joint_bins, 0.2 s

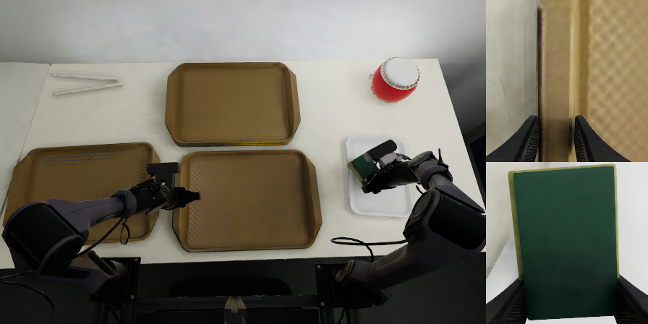R joints -38 104 -49 24 37 -78, 292 -417 62, 21 12 -97, 50 -87 0, 57. L joints -39 92 -30 20 18 -59, 220 166 39, 26 -8 -96, 7 -99 10, 27. Camera -12 -13 942, 36 -1 -93, 3 -100 2

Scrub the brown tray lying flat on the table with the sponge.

147 122 133 128 127 133 40 128 128 128 128 128 128 0
